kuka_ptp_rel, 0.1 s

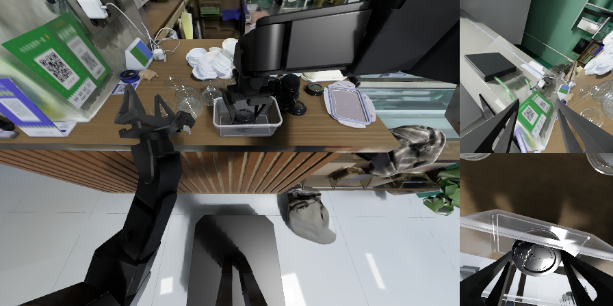R joints -91 15 98 -99 -113 -64 68, 530 -18 37, -6 3 -100, 29 -96 -5, 80. L joints -5 -14 -17 130 -69 9 -35, 471 214 157, 85 23 46, 52 -38 -77, 60. Torso joints 15. Base. Camera 219 27 338, 50 1 -87, 0 -100 -1

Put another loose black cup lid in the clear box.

R: PTP_REL {A1 0.05, A2 0.00, A3 0.00, A4 -0.02, A5 0.00, A6 0.00, A7 0.00}
R: GRIP(93.6)
L: GRIP(60.0)
